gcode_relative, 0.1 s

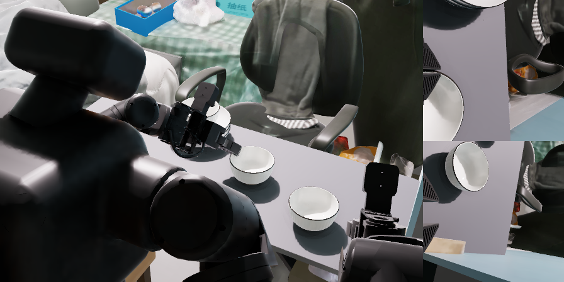R 396 -356 181, 78 19 -60, 26 -97 3, 25. L 640 42 65, 67 -23 -70, -19 -97 13, 4. Camera -361 -437 883, 71 39 -58, 48 -88 0

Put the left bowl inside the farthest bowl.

T1 G91 G1 X0.0 Y0.0 Z0.0 A0.0 B0.0 C0.0 S26.1
T2 G91 G1 X1.7 Y7.1 Z12.9 A0.1 B0.4 C1.4 S0.0
